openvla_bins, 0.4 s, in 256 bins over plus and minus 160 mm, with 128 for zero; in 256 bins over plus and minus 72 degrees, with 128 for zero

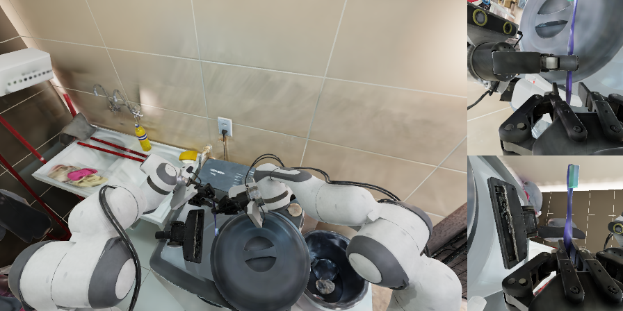R -80 241 971, -92 36 14, -35 -63 -69, 14. L -90 210 998, 70 56 44, -71 58 40, 37. Camera 1034, -3 -70 -71

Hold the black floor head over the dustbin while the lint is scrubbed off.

150 112 120 126 129 128 1 101 114 121 126 125 126 105
